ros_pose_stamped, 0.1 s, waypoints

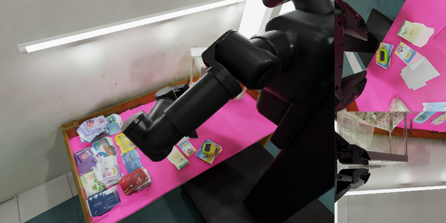R 304 -202 312, 97 26 -1, 0 1 100, 9. L 172 155 145, -38 -32 -87, 64 -77 0, 82. Camera -261 588 919, 59 -34 -73, -50 -86 0
right_pose: {position: {x: 0.3041, y: -0.2016, z: 0.3123}, orientation: {x: 0.429, y: 0.564, z: 0.559, w: 0.430}}
right_gripper: {position: 0.0089}
left_pose: {position: {x: 0.1723, y: 0.1554, z: 0.1455}, orientation: {x: 0.908, y: 0.330, z: -0.243, w: 0.087}}
left_gripper: {position: 0.0824}

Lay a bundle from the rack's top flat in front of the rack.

right_pose: {position: {x: 0.2509, y: -0.1957, z: 0.3120}, orientation: {x: 0.429, y: 0.563, z: 0.562, w: 0.428}}
right_gripper: {position: 0.0000}
left_pose: {position: {x: 0.1726, y: 0.1555, z: 0.1456}, orientation: {x: 0.907, y: 0.332, z: -0.244, w: 0.085}}
